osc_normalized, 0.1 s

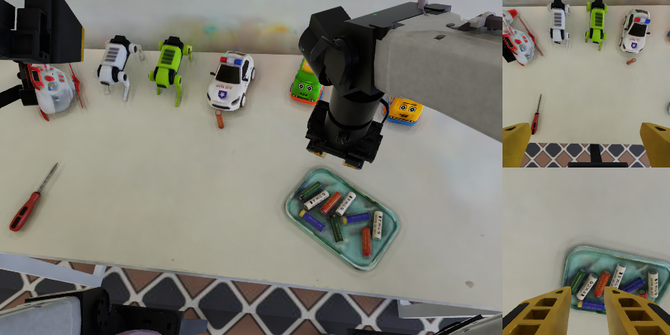R 294 -100 93, 8 -6 -100, -36 -93 3, 28. L 276 274 313, 45 -1 -89, 1 -100 2, 94. Camera 36 -1 545, 44 7 -89, 9 -100 -4

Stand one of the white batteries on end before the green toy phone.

[-0.024, -0.102, -0.019, 0.059, 0.132, -0.093, 0.40, 0.000, 0.000, 0.000, 0.000, 0.000, 0.000, -1.00]
